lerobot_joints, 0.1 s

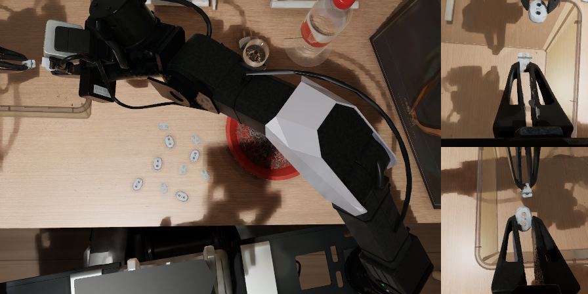R joints 46 129 -103 9 24 -25, 357 124 187, 16 82 -55, 98 -19 1, 13. L joints -5 120 -98 56 -45 86, 373 186 173, -3 -72 -70, -100 5 -2, 8. Camera 149 -19 850, 10 -9 -99, -14 -99 8
{"right_j1.pos": 46.1, "right_j2.pos": 128.6, "right_j3.pos": -103.2, "right_j4.pos": 9.5, "right_j5.pos": 24.3, "right_j6.pos": -25.2, "right_grip.pos": 11, "left_j1.pos": -4.7, "left_j2.pos": 120.2, "left_j3.pos": -98.3, "left_j4.pos": 56.0, "left_j5.pos": -44.6, "left_j6.pos": 86.0, "left_grip.pos": 7}

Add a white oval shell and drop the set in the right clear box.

{"right_j1.pos": 45.4, "right_j2.pos": 130.5, "right_j3.pos": -103.4, "right_j4.pos": 6.9, "right_j5.pos": 25.0, "right_j6.pos": -24.8, "right_grip.pos": 7, "left_j1.pos": -4.9, "left_j2.pos": 121.7, "left_j3.pos": -100.3, "left_j4.pos": 57.2, "left_j5.pos": -44.9, "left_j6.pos": 86.2, "left_grip.pos": 3}
